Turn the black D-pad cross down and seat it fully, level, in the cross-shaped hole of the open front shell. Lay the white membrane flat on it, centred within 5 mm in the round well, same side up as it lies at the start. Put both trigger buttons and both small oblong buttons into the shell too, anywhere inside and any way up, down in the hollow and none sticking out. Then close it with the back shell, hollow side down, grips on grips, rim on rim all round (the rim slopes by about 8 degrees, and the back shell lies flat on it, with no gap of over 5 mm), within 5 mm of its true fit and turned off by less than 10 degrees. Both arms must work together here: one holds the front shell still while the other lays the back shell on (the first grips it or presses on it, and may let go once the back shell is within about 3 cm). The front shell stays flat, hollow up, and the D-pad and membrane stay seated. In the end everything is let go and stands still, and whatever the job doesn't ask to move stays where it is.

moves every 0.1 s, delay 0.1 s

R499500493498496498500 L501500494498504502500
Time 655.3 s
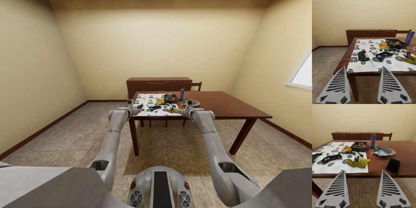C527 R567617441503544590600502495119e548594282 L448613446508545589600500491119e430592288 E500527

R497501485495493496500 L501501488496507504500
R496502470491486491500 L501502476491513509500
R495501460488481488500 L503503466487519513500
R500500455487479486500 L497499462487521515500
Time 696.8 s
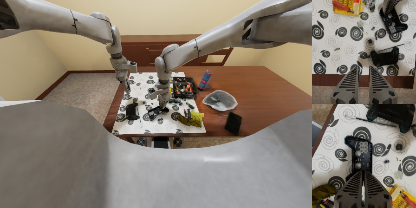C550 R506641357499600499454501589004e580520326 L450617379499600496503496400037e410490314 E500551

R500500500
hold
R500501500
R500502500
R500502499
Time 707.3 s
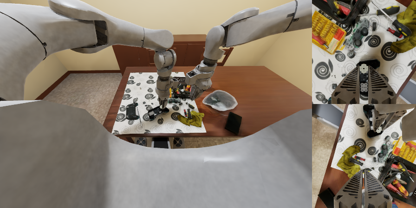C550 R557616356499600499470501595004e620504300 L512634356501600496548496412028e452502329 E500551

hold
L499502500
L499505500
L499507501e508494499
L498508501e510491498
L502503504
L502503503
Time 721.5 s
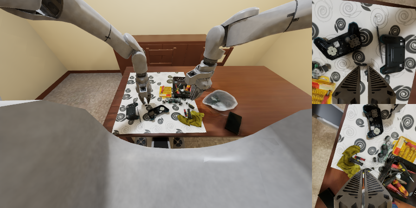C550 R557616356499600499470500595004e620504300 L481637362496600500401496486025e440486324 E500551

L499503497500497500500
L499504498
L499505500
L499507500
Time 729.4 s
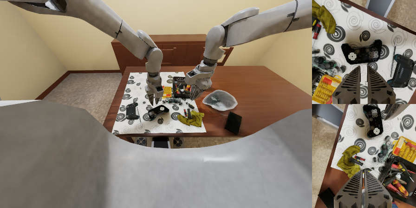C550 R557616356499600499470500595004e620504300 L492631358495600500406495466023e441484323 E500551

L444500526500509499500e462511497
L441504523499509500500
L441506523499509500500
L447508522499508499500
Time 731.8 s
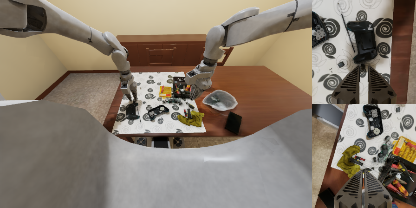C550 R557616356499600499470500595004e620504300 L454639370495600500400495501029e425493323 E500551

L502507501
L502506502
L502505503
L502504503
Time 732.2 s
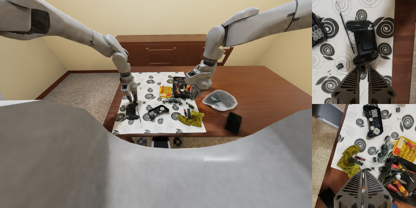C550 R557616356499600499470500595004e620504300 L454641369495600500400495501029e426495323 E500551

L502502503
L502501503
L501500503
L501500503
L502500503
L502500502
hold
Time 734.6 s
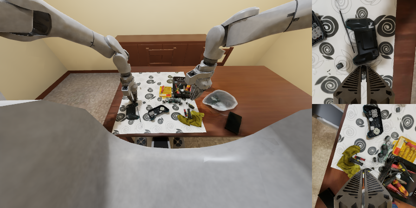C550 R557616356499600499470500595004e620504300 L454641370495600501400495501016e426494323 E500551

L501478499500498500500
L503471497499496499500
L512476495500484499500
L520485491500473500500
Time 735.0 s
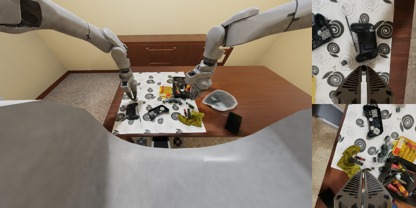C550 R557616356499600499470500595004e620504300 L459631368496600500401496485016e424489321 E500551

L526493488500463501500
L528497487500459501500
L529499486501458501500e496499498
L529499485501458501500e500503501
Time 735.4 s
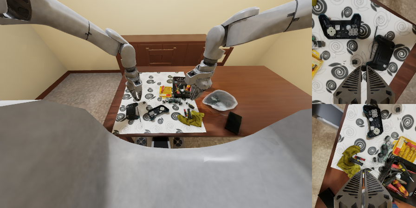C550 R557616356499600499470500595004e620504300 L471629366497600499420497441016e424486320 E500551

L528503479499456500500
L529503480499455501500
L531505479499457501500
L531508477499458502500
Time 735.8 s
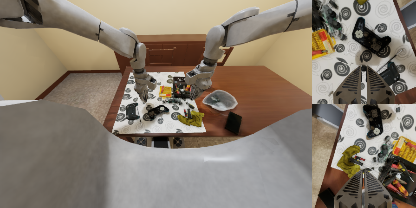C550 R557616356499600499470500595004e620504300 L488628361501600498478498402016e428492323 E500551

L530510475498458502500
L530512473497458502500
L525517470496461502500
L533512476498460501500e538504508
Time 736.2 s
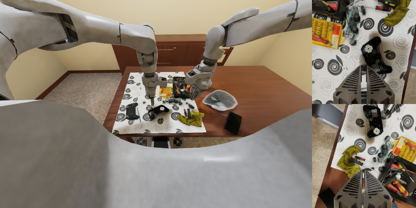C550 R557616356499600499470500595004e620504300 L496631356501600497520497402016e433501326 E500551

L529509481498466501500e537493505
L525506489500470502500e534488503
L517501500501478502500e525490502
L509498505502488502500e514493501
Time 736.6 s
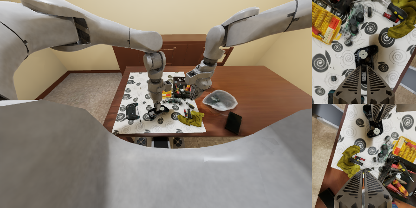C550 R557616356499600499470500595004e620504300 L503634351501600495549495413016e441501328 E500551

L504498505502497500500
L502499501
hold
L502500501
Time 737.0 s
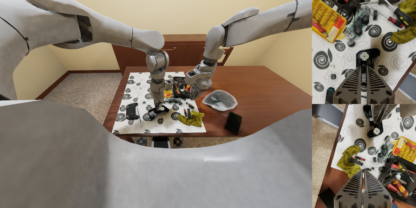C550 R557616356499600499470500595004e620504300 L503634351501600496550496413016e442500328 E500551

hold
hold
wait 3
L500503500
L500505500
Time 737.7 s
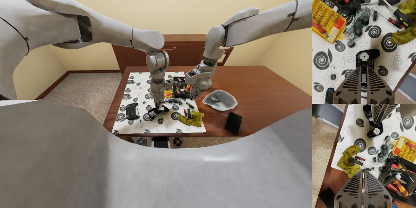C550 R557616356499600499470500595004e620504300 L504634351502600497550496413016e443500328 E500551

L500507500499501500500
L500507500e509495500
L499507498e511492499
L502504503
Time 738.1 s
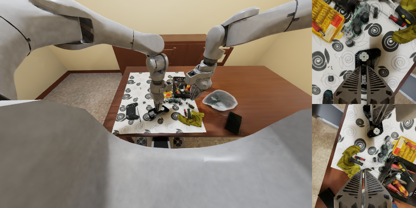C550 R557616356499600499470500595004e620504300 L504637351502600495549495413016e444500328 E500551

L502504501
L500505499
L499505499
L499504500e506495499
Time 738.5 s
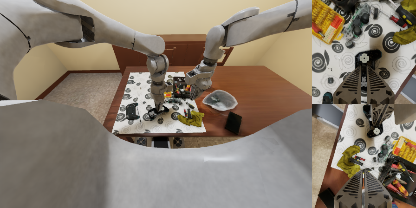C550 R557616356499600499470500595004e620504300 L504639351502600495549495413016e446499328 E500551

L499502500e506494499
L501498503
hold
hold
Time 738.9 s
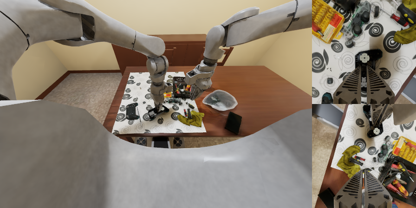C550 R557616356499600499470500595004e620504300 L504639351502600496549495413016e447499328 E500551

hold
hold
R499501500502495500540 L500500500500500500514
R497502499504489499540 L500500500500500500506
R493503498507478499525
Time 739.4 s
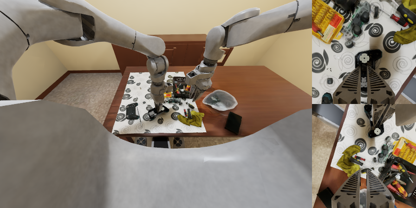C550 R556616355499600501463499593040e621504298 L504639351502600496549495413024e447498328 E500551

R490503498510470500506
R488503496510466500500 L500495500e505490498
R487503497511466500500e511496481 L500489500e505485497
R487503497511466500500 L500480503501505500500
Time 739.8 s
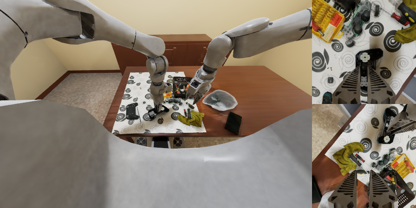C550 R551619353496599517423487562045e625504291 L504637352501600496548496412022e447496327 E500551

R486501498511465500500 L497478504500510500500
R487502497511465500500 L486485509500521500500
R487503495511466500500 L479493513499529501500
R486503495511466500500 L474498511498534501500e492483494
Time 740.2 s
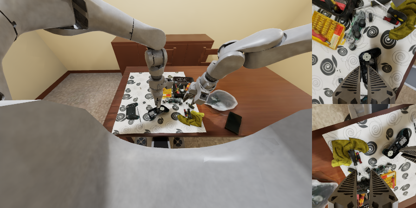C550 R546621350486595528403481515045e629505283 L500632356500600497521497402022e445490326 E500551

R486503495510466500500 L474498513498538501500e494477492
R481505494510466499500 L477494518500541500500e492476491
R477507494511467499500e502511495 L477494517500542500500
R473511490510467499500e501512500 L477495517499540500500
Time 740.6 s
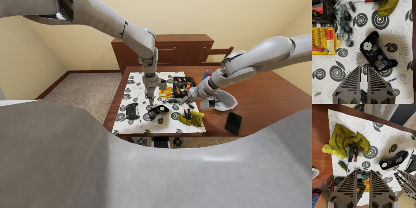C550 R539622348474590534406484470045e631506280 L491633361497600497474496404022e442486324 E500551

R471514486509467499500 L479497519499536499500
R470514486509466499500 L479499521499535499500
R470514487509466499500 L477500520499535499500
R474516490508471499500 L479503519499532499500e484512502
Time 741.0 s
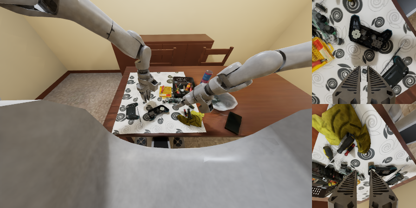C550 R527627342458586530434494425045e629509283 L480632369495600499425496435022e438486323 E500551

R476516494507476499500e492507519 L480506517499529499500e487516503
R483514496504486499500e494510516 L486510508499517499500
R491515496500495499500 L493510502499508499500
R496509498 L499506500
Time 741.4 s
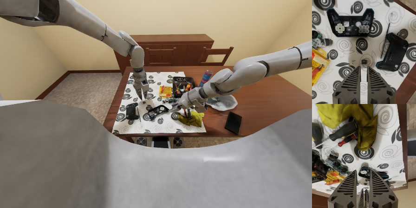C550 R521632341454585527448499414045e627510288 L475635372496600499412496453022e435489324 E500551

R498504500 L499503499
hold
hold
hold
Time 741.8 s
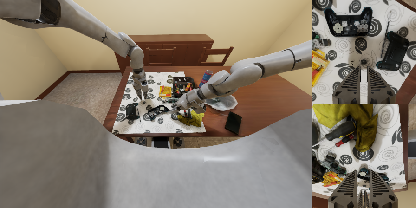C550 R521633341454585526448499414045e627510290 L475635372496600499412496453022e435490324 E500551

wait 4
R499501500 L501501498500500500511
R499502500 L502502496500501500511
R498503500 L502503495500501500507
R499503501 L501502498
R498504501 L502501498500501500500
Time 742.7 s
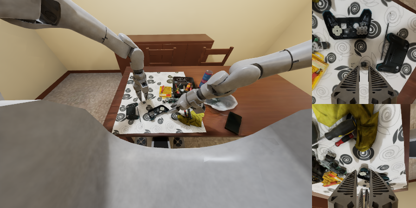C550 R520634342454585527448499414045e626511291 L476636370496600499411496455031e435490324 E500551

R497505501 L502502497
R497505500 L503503496
R498504500 L502502497501501501500
R498504501 L500503499
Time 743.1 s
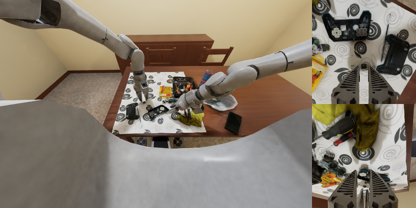C550 R519635342454585527448499414045e625511293 L477637368496600499410496456031e435490324 E500551

R497505501 L500505501
R497506501 L500506502
R498505500 L500504501
R498505500 L499504502
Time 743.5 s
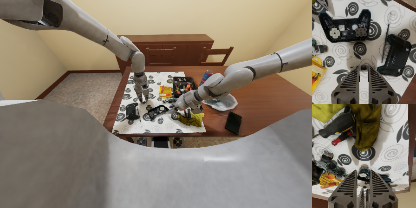C550 R519637343454585527448499414045e624512294 L477639368496600499410496457031e436491325 E500551

R497505501 L499505502
R498504500 L500504501
R499504500 L500503501
R498504500 L500503502
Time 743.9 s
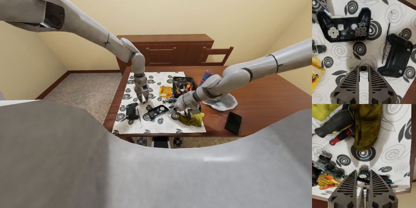C550 R518639343454585527448499414045e623513296 L477641368496600499410496457031e436492325 E500551

R499502500 L500502502
L499501502
L499500503
L499500502
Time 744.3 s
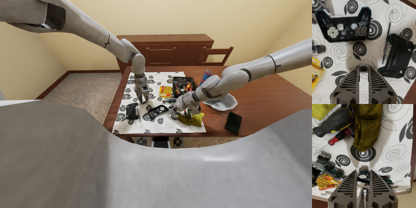C550 R517639343454585527448499414045e623513296 L477641368496600499410496456031e436492325 E500551

hold
hold
hold
hold
R500500500500499501482 L500500500500500500482
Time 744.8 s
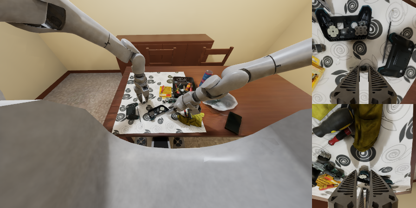C550 R517639343454585527448499414045e623513296 L476641368496600499410496456031e436492325 E500551

R500500500500499501482 L500500500500500500482
R500500502500500500491 L500500500500500500492
L500500501500500500494
L500500500500500500494
